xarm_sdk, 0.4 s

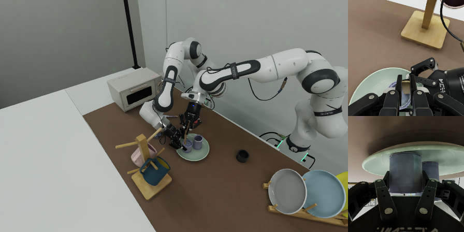R 552 -10 42, -33 76 -56, -92 -38 2, 57. L 557 -22 153, 66 28 -69, 39 -92 0, 14. Camera 993 370 787, -49 -56 -66, -75 66 0
right.set_servo_cartesian([552.4, -9.9, 41.8, 178.3, 56.1, -68.8])
right.set_gripper_position(556)
left.set_servo_cartesian([557.2, -21.6, 152.8, 179.9, -46.0, 22.8])
left.set_gripper_position(132)

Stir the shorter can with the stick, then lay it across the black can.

right.set_servo_cartesian([552.5, -10.1, 41.8, 178.3, 56.1, -68.8])
right.set_gripper_position(166)
left.set_servo_cartesian([553.7, 9.9, 148.6, 180.4, -45.3, 22.1])
left.set_gripper_position(4)
